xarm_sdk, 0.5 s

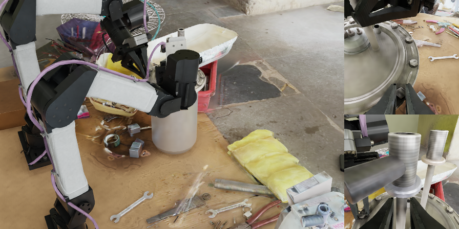R 358 29 298, 27 96 -5, 96 -27 4, 17. L 306 85 249, 19 -81 -55, -97 -23 1, 10. Camera -86 -905 859, 35 74 -58, 90 -44 0
right.set_servo_cartesian([358.3, 29.1, 298.3, 143.2, -86.5, 111.3])
right.set_gripper_position(162)
left.set_servo_cartesian([306.2, 85.1, 249.2, 179.1, -56.5, -75.8])
left.set_gripper_position(93)

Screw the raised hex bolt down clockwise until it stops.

right.set_servo_cartesian([354.1, 33.5, 298.2, 138.0, -86.1, 118.1])
right.set_gripper_position(0)
left.set_servo_cartesian([310.3, 84.8, 262.2, 179.9, -57.4, -73.0])
left.set_gripper_position(191)
